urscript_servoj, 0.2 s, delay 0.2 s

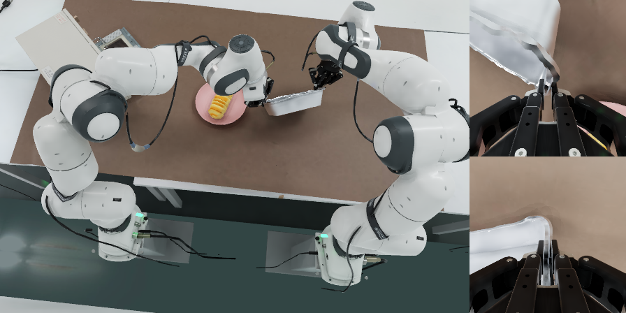R joints -7 15 17 -110 7 113 -1, 535 -269 84, -23 15 -96, 14 -97 -19, 11. L joints -1 22 -52 -113 12 140 77, 449 -67 84, 2 -25 -97, -77 61 -18, 11. Camera -145 -10 1166, 32 2 -95, 10 -99 1
servoj([-0.1186, 0.2542, 0.3010, -1.9255, 0.1209, 1.9706, -0.0192]) # right
rq_move(222) # right
servoj([-0.0129, 0.3891, -0.8995, -1.9720, 0.2078, 2.4477, 1.3412]) # left
rq_move(222) # left

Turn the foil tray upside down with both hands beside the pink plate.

servoj([-0.0510, 0.4478, 0.2680, -1.6357, 0.0324, 1.5763, 0.2202]) # right
rq_move(226) # right
servoj([0.1425, 0.6003, -1.0464, -1.8514, -0.0159, 2.2535, 1.6044]) # left
rq_move(225) # left
